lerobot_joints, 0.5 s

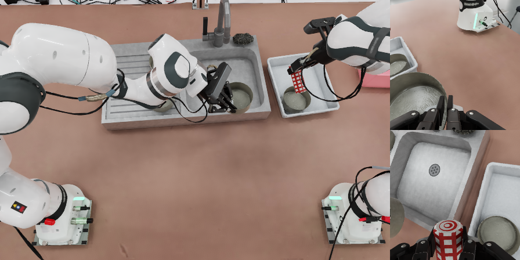R joints 10 -14 9 -147 37 141 -32, 437 -316 243, 12 39 -91, 43 -85 -31, 38. L joints -27 26 -32 -115 -61 148 115, 307 -94 195, -30 -69 -66, -90 43 -5, 9. Camera -99 33 1037, 36 1 -93, 0 -100 -1
{"right_j1.pos": 9.9, "right_j2.pos": -14.3, "right_j3.pos": 9.3, "right_j4.pos": -147.2, "right_j5.pos": 37.4, "right_j6.pos": 141.4, "right_j7.pos": -32.4, "right_grip.pos": 43, "left_j1.pos": -27.1, "left_j2.pos": 25.6, "left_j3.pos": -31.5, "left_j4.pos": -115.1, "left_j5.pos": -61.0, "left_j6.pos": 147.8, "left_j7.pos": 114.8, "left_grip.pos": 10}

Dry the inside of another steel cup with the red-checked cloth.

{"right_j1.pos": 6.4, "right_j2.pos": 6.9, "right_j3.pos": 9.9, "right_j4.pos": -127.2, "right_j5.pos": 14.2, "right_j6.pos": 136.2, "right_j7.pos": -7.9, "right_grip.pos": 0, "left_j1.pos": -38.5, "left_j2.pos": 36.8, "left_j3.pos": -24.9, "left_j4.pos": -99.5, "left_j5.pos": -49.5, "left_j6.pos": 152.1, "left_j7.pos": 100.0, "left_grip.pos": 0}
